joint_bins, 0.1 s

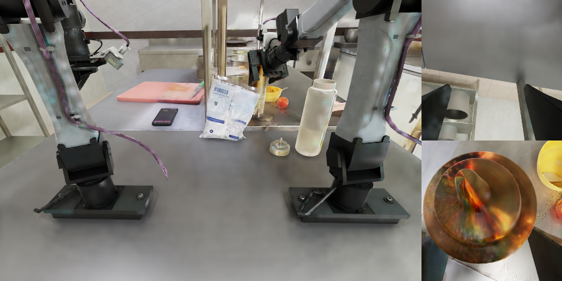R joints 9 97 67 -2 -12 -7, 466 -151 142, 77 34 -53, 40 -92 -1, 87. L joints 23 85 83 -87 0 99, 217 392 183, 0 0 -100, -97 -25 0, 86. Camera -318 4 339, 86 4 -50, 3 -100 -2

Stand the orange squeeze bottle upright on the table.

128 128 128 128 128 128 255 128 128 128 128 128 128 255
